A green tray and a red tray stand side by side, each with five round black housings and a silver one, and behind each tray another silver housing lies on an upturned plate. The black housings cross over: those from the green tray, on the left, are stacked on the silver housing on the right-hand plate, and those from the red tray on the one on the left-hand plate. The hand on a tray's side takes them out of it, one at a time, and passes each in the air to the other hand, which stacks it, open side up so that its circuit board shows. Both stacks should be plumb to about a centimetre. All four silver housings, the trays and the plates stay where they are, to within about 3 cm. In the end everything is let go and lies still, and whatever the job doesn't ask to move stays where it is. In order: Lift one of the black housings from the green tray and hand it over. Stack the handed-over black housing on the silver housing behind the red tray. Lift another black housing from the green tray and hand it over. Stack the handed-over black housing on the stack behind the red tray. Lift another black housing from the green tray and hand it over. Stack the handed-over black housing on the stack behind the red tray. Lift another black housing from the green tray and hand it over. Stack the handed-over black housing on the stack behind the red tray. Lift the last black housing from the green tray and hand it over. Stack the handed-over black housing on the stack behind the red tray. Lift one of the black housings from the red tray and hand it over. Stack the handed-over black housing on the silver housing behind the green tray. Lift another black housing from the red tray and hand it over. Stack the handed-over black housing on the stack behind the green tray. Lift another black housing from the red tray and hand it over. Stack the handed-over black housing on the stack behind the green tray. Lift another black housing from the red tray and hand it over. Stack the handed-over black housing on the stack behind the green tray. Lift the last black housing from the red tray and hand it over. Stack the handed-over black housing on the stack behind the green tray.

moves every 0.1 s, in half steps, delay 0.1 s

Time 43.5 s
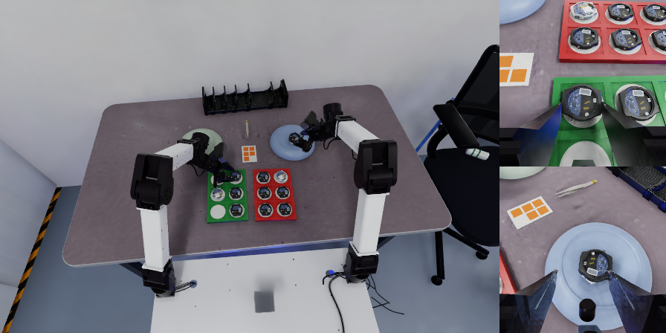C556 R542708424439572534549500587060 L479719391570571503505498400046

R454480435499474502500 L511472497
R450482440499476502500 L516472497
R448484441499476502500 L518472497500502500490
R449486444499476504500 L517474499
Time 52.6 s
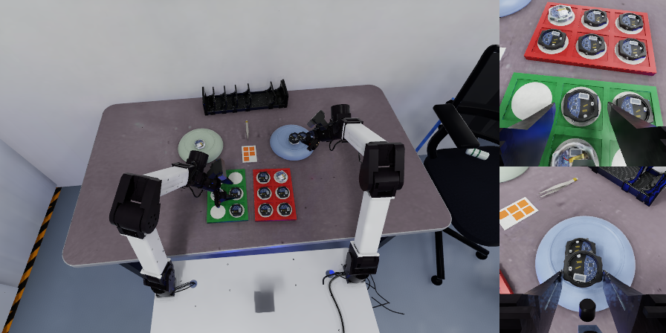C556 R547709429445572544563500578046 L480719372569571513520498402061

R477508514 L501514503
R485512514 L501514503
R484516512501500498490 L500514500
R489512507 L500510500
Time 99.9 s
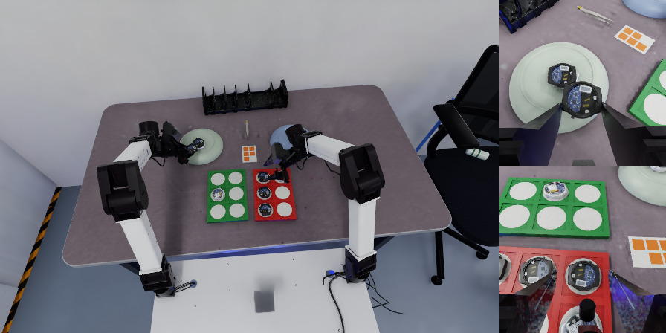C556 R510716389430571494492500600060 L435707412550570551572498431046

R503508499 L482506511497492501490
R503508499 L484510512497492501490
R503508497 L484510512497490501490
R503508497 L483508513499490502490
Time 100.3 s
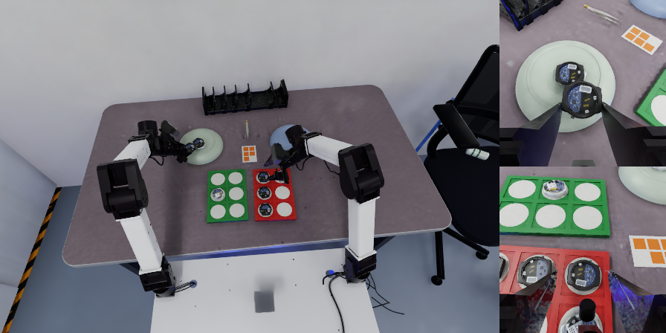C556 R510717389430571494492500600060 L434707414549570552574498433046

R503508499 L482508515499490504490
R503506499 L484508510499492504490
R503504499 L486504504499494502490
R503504499 L489502501
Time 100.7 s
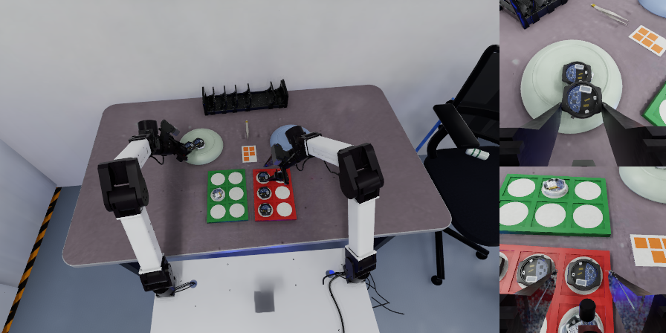C556 R510718389430571494492500600060 L433708415547570553576499435046

R503504499 L490504499
R503504499 L492504499
L492504499
L494502500
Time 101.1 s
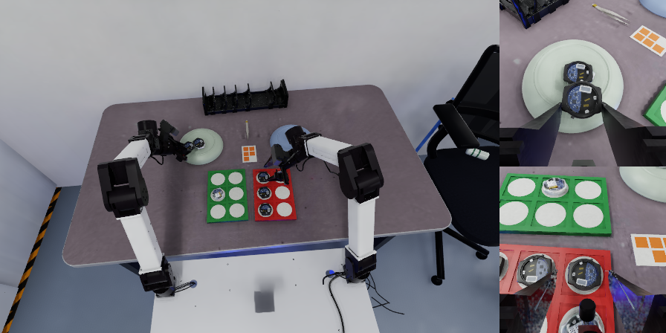C556 R510718389430571494492501600060 L432708415547570553576498435046

L496502501
hold
hold
hold
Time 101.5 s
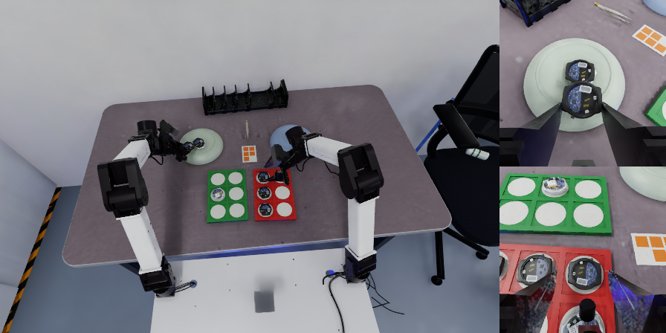C556 R511718389430571494492501600060 L432708415546571554577499436046

R499504502 L509500511
R499508502 L521500526499500502490
R499518504 L537502541
R496528505 L551506550497500501490
R496526505 L540512538
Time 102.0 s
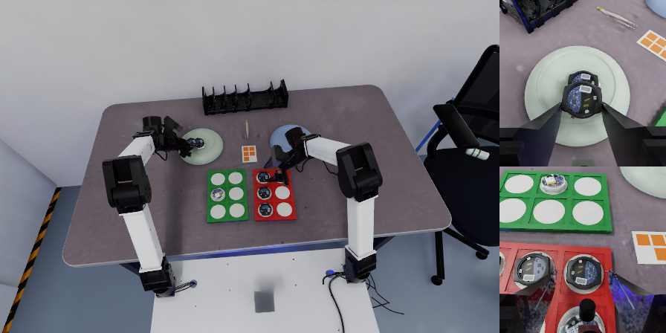C556 R510722390430571494492501600060 L437709423545571554577500436046

R499516504 L524516523495498503490
R499508502 L511516510
R500506500 L505514504
R499504502 L504510501
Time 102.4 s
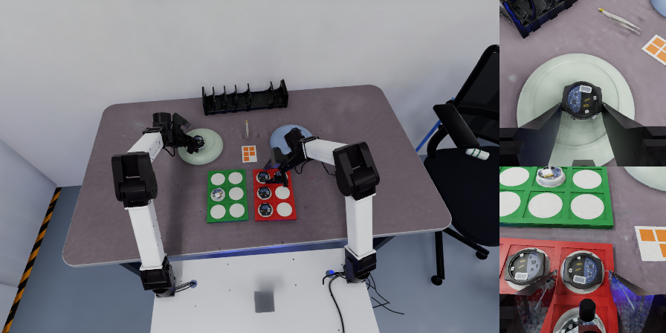C556 R510724390430571494492501600060 L440711426543573553578499437046

L504508501
R500502500500498500472 L504506501499502502516
R500502500500498500472 L504504501499502502516
R500500500500498500484 L504502499499502502512
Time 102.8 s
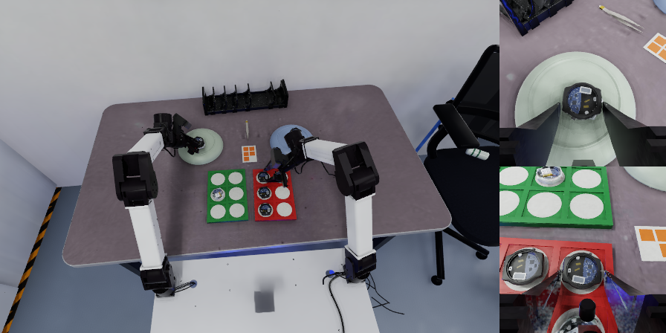C556 R510725390430571494492501600046 L440712426543573553578500437059

R499498502502500501488
R499498502502500501488
R500500500500500500488
hold
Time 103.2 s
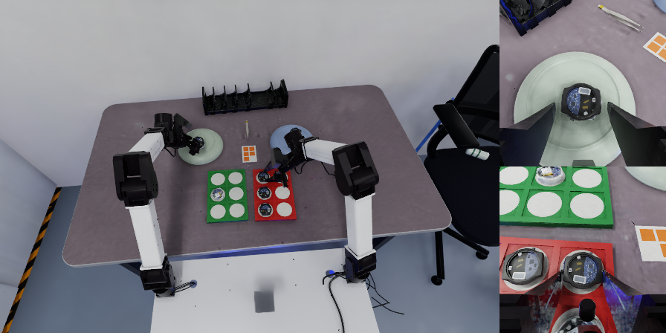C556 R510725390430571494492501600046 L440712426543573553577500437061

R501494498 L496492492500508500500
R500490500 L493482483501516498500
R498480499500498500490 L507470460499526496500
R495470503502496501490 L518460443501532496500
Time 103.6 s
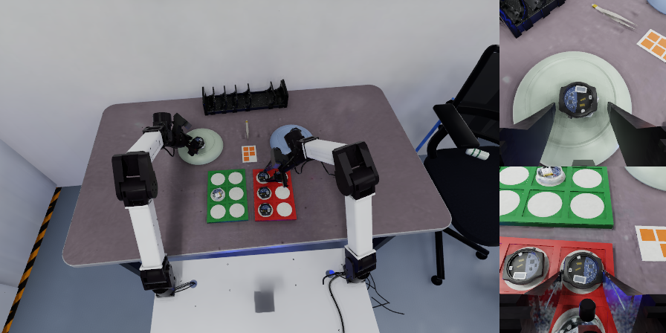C556 R510724390430571493492501600046 L440711423547574548572499431061

R496476501 L518468457501524498500
R492476499 L532478458501522498500
R488474498 L544482449501522498500
R485468500502496501490 L554474444501526496500
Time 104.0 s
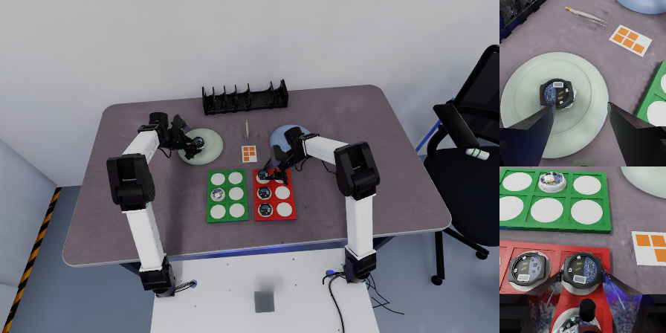C556 R509720390430571493490500600046 L445706414554574541561499421061

R484468499 L557476447501526496500
R484470497 L560482446501526496500
R482472498499498502490 L560486446499526496500
R481474500 L561486448501526496500
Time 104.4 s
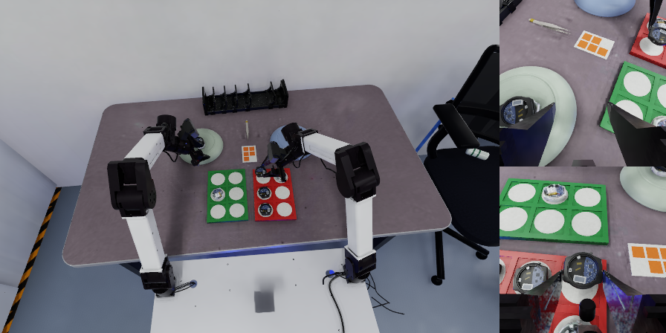C556 R507715391430571492489500599046 L456703405561573531547499412061

R477474499499498502490 L563488449501524496500
R476476496 L564488451501524496500
R476480496498496499490 L565490454499524496500
R476482496 L565492454499524496500
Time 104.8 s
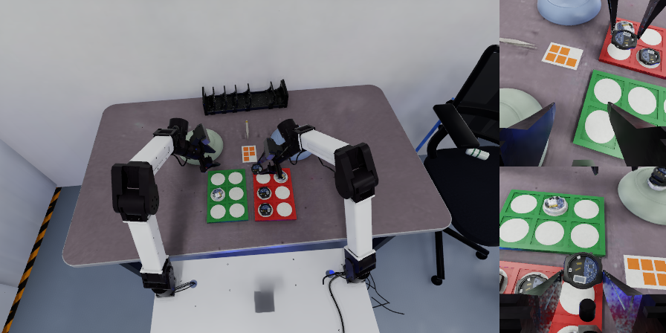C556 R503710391430570491487499599046 L467702397565573522533499406061

R476486496 L565492456499524496500
R484492497 L541492471499514496500
R485496500 L534494479499508496500
R485496500 L535496484501508496500
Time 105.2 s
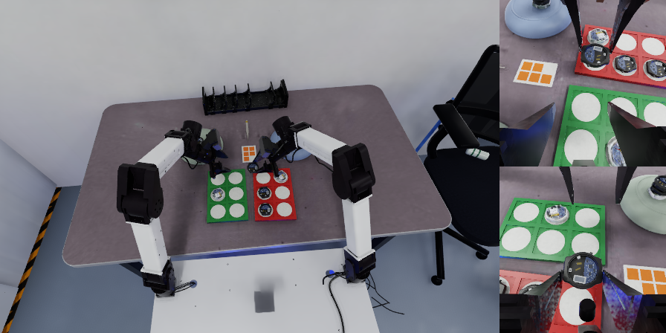C556 R500708390430571490486500599046 L476702391568572514523498403061

R484494499500498500490 L540496486501508496500
R485494500 L533496488499506497500
R490496499 L526498490
R492498498 L514500494
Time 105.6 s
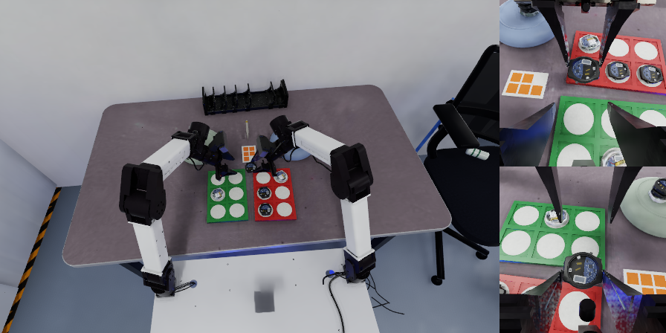C556 R498708390430571489485500599046 L483702389569571511518499402061

R492498499 L511502499
R492498499 L510502501
R492498499 L515504500
R492498499 L516504503
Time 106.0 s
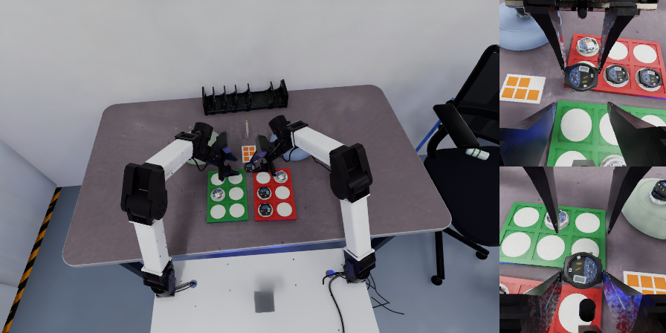C556 R497707390430571489485500599046 L485703388569571511518498402061

R490498499 L516504503
R492498498 L511500504
R494500498 L506498502
hold
